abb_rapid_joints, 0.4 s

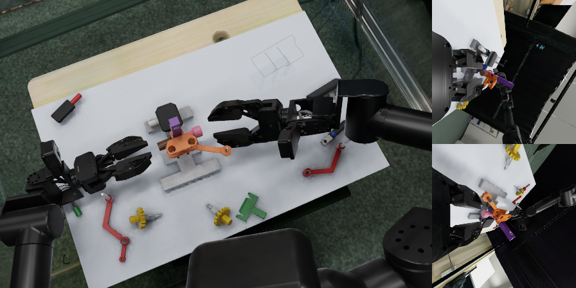R joints -47 -70 76 -108 -6 -22 11, 421 -89 97, 36 87 -35, 70 0 71, 37. L joints -27 40 -36 -75 55 12 -74, 435 85 84, 1 -100 3, -89 0 45, 29. Camera 131 40 1046, 25 -12 -96, -39 -92 1
T_ROB_R: MoveAbsJ [-47.5,-70.5,76.4,-108.2,-6.5,-22.0,10.5], vmax, fine, tool0;
T_ROB_R: g_MoveTo 37.3;
T_ROB_L: MoveAbsJ [-27.1,39.7,-36.2,-75.5,54.8,12.3,-74.0], vmax, fine, tool0;
T_ROB_L: g_MoveTo 28.7;

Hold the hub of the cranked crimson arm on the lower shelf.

T_ROB_R: MoveAbsJ [-47.0,-74.5,76.5,-100.8,-7.6,-32.6,11.8], vmax, fine, tool0;
T_ROB_R: g_MoveTo 36.9;
T_ROB_L: MoveAbsJ [-31.2,43.5,-35.3,-76.7,53.6,13.9,-78.2], vmax, fine, tool0;
T_ROB_L: g_MoveTo 30.2;
